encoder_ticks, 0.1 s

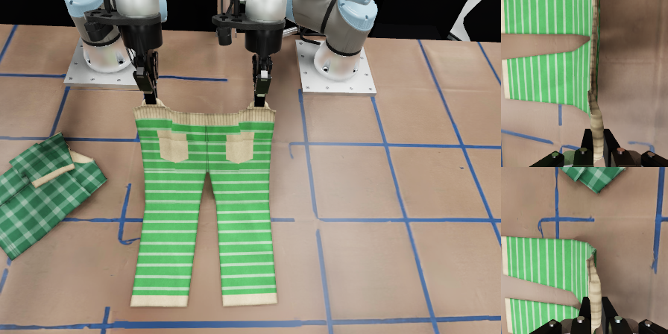R joints 107 -112 131 -132 -97 105, 363 -158 241, 39 1 -92, -92 0 -39, 12. L joints -120 -78 -123 -49 102 62, 364 77 244, 39 0 -92, -92 0 -39, 12. Camera 860 6 810, -50 7 -86, 3 100 7
3265,778,3534,550,946,3246,12,687,1161,647,1496,3203,2756,12

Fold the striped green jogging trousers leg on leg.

3271,768,3551,565,951,3253,0,677,1167,628,1487,3197,2743,0
